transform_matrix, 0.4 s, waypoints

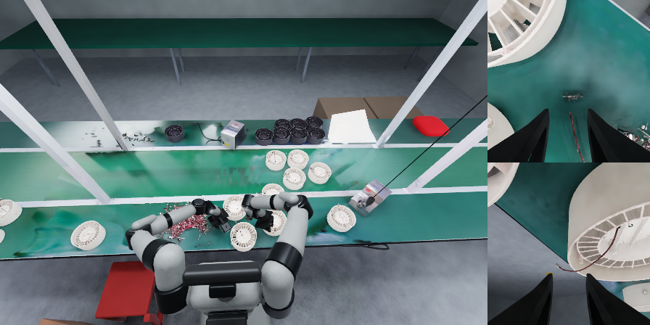R 318 -207 95, -23 -44 -87, 89 -45 -1, 29. L 354 58 48, -22 -15 -96, -56 83 0, 33. Camera -103 -40 1174, 63 -3 -78, -3 -100 1
right matrix: 0.385 0.893 -0.231 0.318 0.776 -0.449 -0.443 -0.207 -0.500 -0.009 -0.866 0.095; gripper: 0.029
left matrix: -0.798 -0.561 -0.219 0.354 -0.542 0.828 -0.146 0.058 0.263 0.003 -0.965 0.048; gripper: 0.033

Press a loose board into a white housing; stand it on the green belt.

right matrix: 0.392 0.890 -0.233 0.318 0.768 -0.456 -0.450 -0.208 -0.507 -0.002 -0.862 0.083; gripper: 0.030
left matrix: -0.811 -0.543 -0.220 0.353 -0.524 0.840 -0.142 0.063 0.262 0.000 -0.965 0.035; gripper: 0.034
